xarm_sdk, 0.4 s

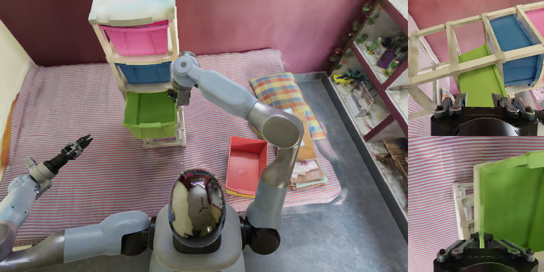R 542 98 524, 33 22 -92, -7 98 20, 8. L 397 474 454, 76 -65 0, -17 -20 97, 43. Camera -111 -1 1313, 52 -3 -86, -1 -100 2
right.set_servo_cartesian([542.3, 97.9, 523.9, 167.4, 19.7, 179.7])
right.set_gripper_position(69)
left.set_servo_cartesian([396.9, 474.5, 453.5, 90.2, -15.0, 49.6])
left.set_gripper_position(352)

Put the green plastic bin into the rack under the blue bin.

right.set_servo_cartesian([593.0, 105.6, 521.4, 166.5, 19.4, 179.2])
right.set_gripper_position(0)
left.set_servo_cartesian([396.9, 474.5, 453.6, 90.3, -15.0, 49.6])
left.set_gripper_position(356)
